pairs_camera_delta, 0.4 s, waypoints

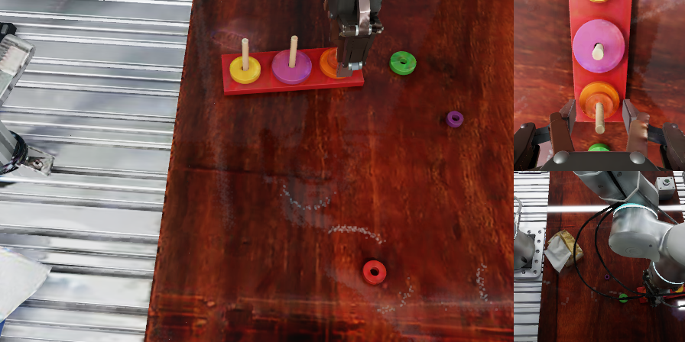R 107 -151 662, 0 46 89, -9 -89 46, 51. Camera 557, 1 -45 -89

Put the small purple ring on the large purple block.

position x=+2 y=-22 z=-48 rotation rx=+0.1 ry=-0.7 rz=+0.2 grip=-1
